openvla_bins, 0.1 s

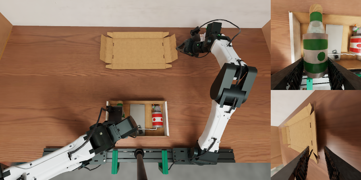R 254 -231 845, -58 -14 80, 78 20 60, 38. L -75 160 684, 8 -1 100, 100 -3 -8, 52. Camera 790, 1 -32 -95

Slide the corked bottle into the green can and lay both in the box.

128 128 128 128 128 128 100 128 129 130 128 128 128 108
